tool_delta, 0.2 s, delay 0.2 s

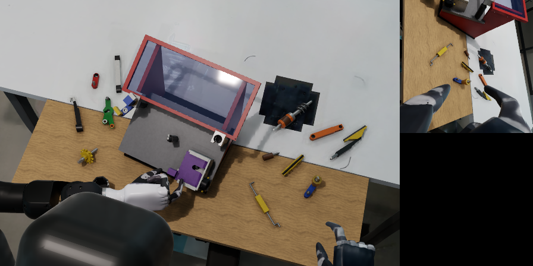R 247 1098 274, -27 60 75, 27 -70 66, 42, tips 3 85 170, 1 145 182, -12 97 120, -32 101 120, -51 103 119. L -70 1213 442, 42 34 84, 90 -1 -44, 47, tips -14 102 158, -14 168 162, 5 116 106, 20 117 104, 41 119 105. Camera 1315, 0 91 41, 100 0 0

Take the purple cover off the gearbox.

R500500500500500500497t500500500i500500500 L502500511500500501497t500500500i500500500
